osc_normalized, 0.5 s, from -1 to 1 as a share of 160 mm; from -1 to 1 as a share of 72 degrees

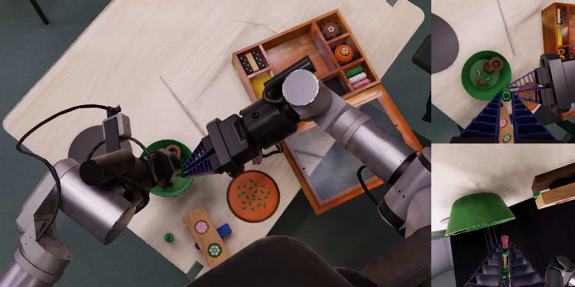R 357 -87 84, 8 87 -48, -95 22 22, 10. L 377 -60 141, 20 -47 -86, -27 -87 41, 17. Camera 136 -16 1105, 23 -14 -96, -54 -84 0

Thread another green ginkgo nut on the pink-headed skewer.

[-0.004, 0.001, 0.003, 0.000, 0.000, 0.000, 1.00, 0.005, 0.000, 0.003, 0.000, 0.000, 0.000, 1.00]
